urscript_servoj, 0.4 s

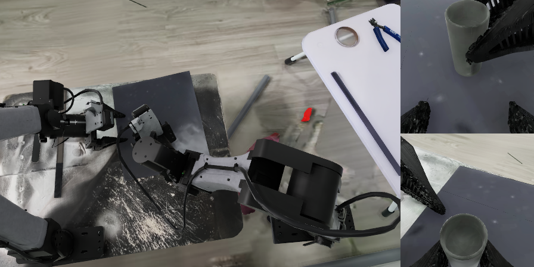R joints 66 121 57 32 30 18, 286 113 39, 76 45 -46, 51 -86 0, 27. L joints 1 109 44 -17 57 82, 284 170 14, 7 -85 -53, -100 -9 0, 67. Camera 55 2 727, 27 -6 -96, -7 -100 4
servoj([1.1478, 2.1153, 0.9941, 0.5603, 0.5240, 0.3155]) # right
rq_move(181) # right
servoj([0.0156, 1.9096, 0.7650, -0.3017, 1.0014, 1.4235]) # left
rq_move(74) # left

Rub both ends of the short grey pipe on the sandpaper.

servoj([1.1190, 2.1007, 0.9296, 0.6005, 0.4699, 0.2716]) # right
rq_move(255) # right
servoj([0.0095, 1.9225, 0.7380, -0.2967, 0.8987, 1.4006]) # left
rq_move(72) # left
